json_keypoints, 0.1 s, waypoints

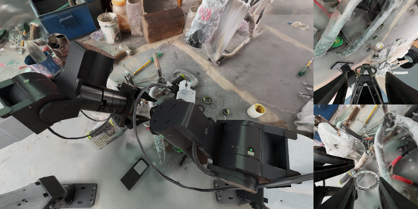R 219 -11 207, 68 39 -62, 1 -85 -52, 38. L 225 18 216, 14 -75 -65, 73 -37 58, 57. Camera 56 0 551, 48 -2 -88, -2 -100 1
{"right": {"points": [137.3, -57.5, 282.0, 218.5, 13.9, 222.3, 219.0, -35.3, 192.1]}, "left": {"points": [208.4, 108.3, 293.8, 253.0, 4.1, 238.7, 196.9, 32.3, 193.9]}}

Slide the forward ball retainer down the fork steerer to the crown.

{"right": {"points": [137.4, -57.8, 281.8, 218.1, 11.8, 220.6, 218.5, -33.1, 192.9]}, "left": {"points": [210.0, 96.1, 286.5, 254.8, -6.7, 229.0, 197.7, 21.3, 185.8]}}
